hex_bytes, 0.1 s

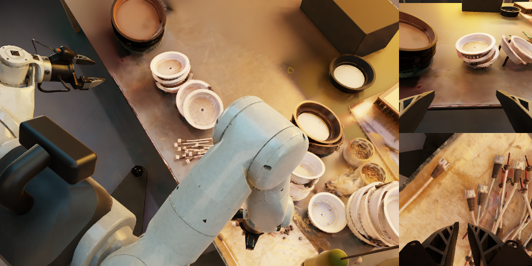R 148 969 190, -5 100 1, 22 0 98, 11. L -346 851 675, 72 57 40, 49 -1 -87, 80. Camera 1019, 0 89 46, 100 0 0

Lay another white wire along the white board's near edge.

7D78377FF7F67F477ADB6800800800800800800000
